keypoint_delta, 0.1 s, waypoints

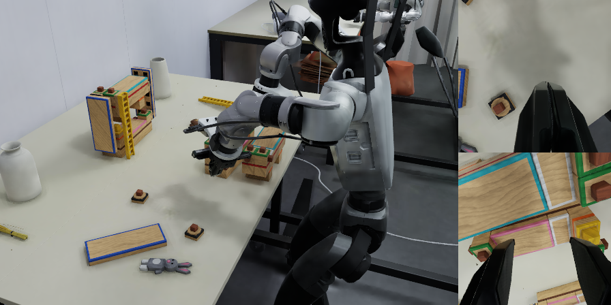R 73 495 1036, -20 98 3, -64 -11 -76, 41. L -34 522 835, -28 88 38, 88 7 47, 0. Camera 638, 0 49 87, 100 0 0

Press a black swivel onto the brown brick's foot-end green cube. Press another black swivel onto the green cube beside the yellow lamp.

R514515573522501499487499527 L482505506528524433524521445
